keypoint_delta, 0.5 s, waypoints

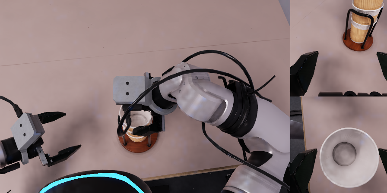R -22 516 185, -54 84 -2, -2 1 100, 81. L -170 550 155, 78 43 45, 51 -2 -86, 81. Camera 678, 0 92 40, 100 0 0

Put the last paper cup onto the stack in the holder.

R534450501500500494499500503 L500500500502500496498500504
